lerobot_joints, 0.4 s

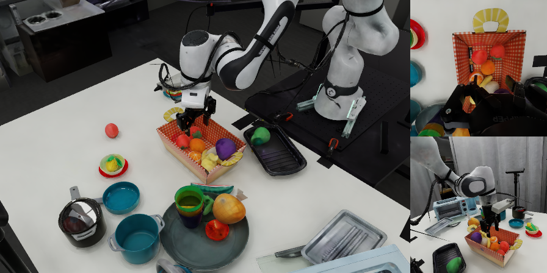R joints -3 22 -15 -119 2 138 -106, 546 -190 125, -6 -8 -100, -100 4 6, 73. Camera 1099 473 878, -49 -55 -67, -75 66 1
{"j1.pos": -2.7, "j2.pos": 21.5, "j3.pos": -15.2, "j4.pos": -119.2, "j5.pos": 1.7, "j6.pos": 138.5, "j7.pos": -105.6, "grip.pos": 83}

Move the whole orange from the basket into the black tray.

{"j1.pos": -2.9, "j2.pos": 21.8, "j3.pos": -15.0, "j4.pos": -120.8, "j5.pos": 1.5, "j6.pos": 141.2, "j7.pos": -106.2, "grip.pos": 83}
